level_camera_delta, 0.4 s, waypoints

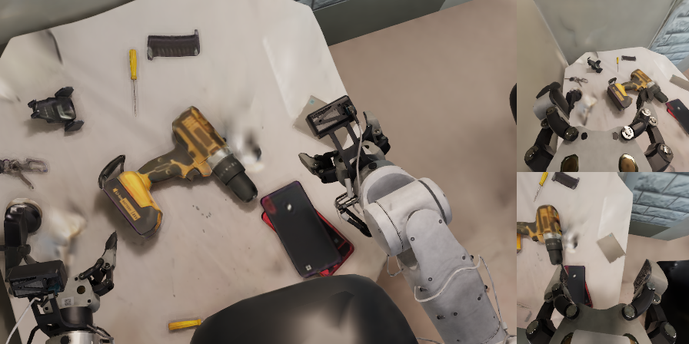R 123 1134 256, -33 71 62, 88 -1 48, 120. L -281 1061 83, -16 29 95, 99 -2 17, 120. Camera 1291, 0 99 17, 100 0 0

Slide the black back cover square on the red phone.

R455599372472493486500
